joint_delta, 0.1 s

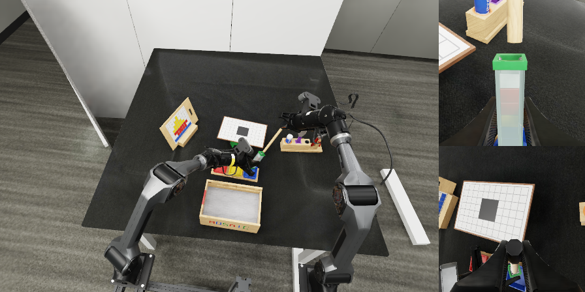R joints 8 110 -110 24 61 4, 503 -203 251, 47 43 -77, 3 -88 -46, 12. L joints -30 137 -94 82 -29 -71, 435 -110 77, 31 -82 -49, -89 -42 14, 21. Camera -137 33 999, 57 2 -82, 6 -100 2

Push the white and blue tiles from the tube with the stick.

R515498509482483511488 L500500500500500500479
